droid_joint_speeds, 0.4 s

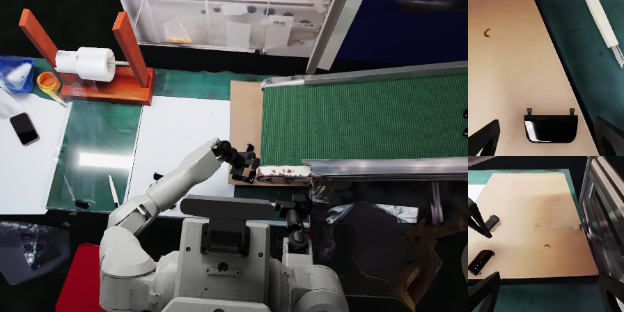R joints 45 -3 -2 132 -5 -20 1, 355 -229 145, 92 4 -39, 3 -100 -4, 89. L joints 23 23 -50 -89 -12 18 69, 457 -78 50, -19 -64 -74, -96 28 0, 83. Camera 16 -10 1423, 35 1 -94, 8 -100 2

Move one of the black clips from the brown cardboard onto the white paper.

[0.00, 0.00, 0.00, 0.00, 0.00, 0.00, 0.00, 0.01, -0.03, -0.01, -0.02, 0.04, -0.01, -0.04, -0.04, 0.05]
